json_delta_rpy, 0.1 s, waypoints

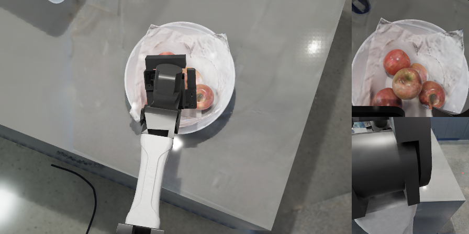R 482 87 201, 65 12 -75, 32 -94 13, 74. Camera 169 -31 1301, 23 8 -97, 35 -94 0

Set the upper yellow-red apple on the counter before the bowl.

{"arm": {"position": {"x": 1.5, "y": 1.8, "z": -12.4}, "rotation": {"roll": -0.5, "pitch": 1.4, "yaw": 0.2}}}
